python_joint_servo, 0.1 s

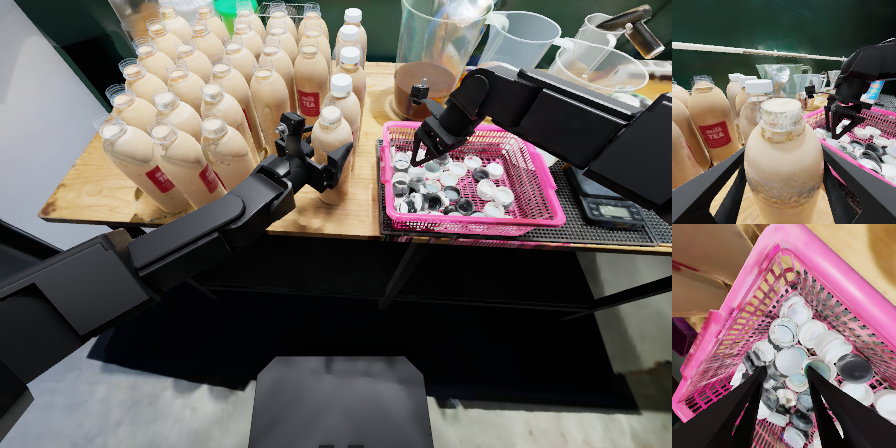R joints -60 34 71 -71 -80 6 73, 628 -163 82, 0 32 -95, 61 -75 -26, 49. L joints 31 -30 -61 98 41 16 1, 602 28 158, 78 -63 0, -63 -78 -1, 71. Torso joints 20. Base. Camera 218 23 508, 50 -1 -86, 0 -100 1
right.servo_j([-1.041, 0.590, 1.238, -1.239, -1.401, 0.113, 1.268])
right.gripper.move(0.049)
left.servo_j([0.545, -0.525, -1.061, 1.704, 0.723, 0.277, 0.025])
left.gripper.move(0.071)
torso.move(0.020)
base.move(0.000, 0.000, 0.000)

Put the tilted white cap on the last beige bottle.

right.servo_j([-1.060, 0.563, 1.256, -1.150, -1.409, 0.268, 1.286])
right.gripper.move(0.050)
left.gripper.move(0.050)
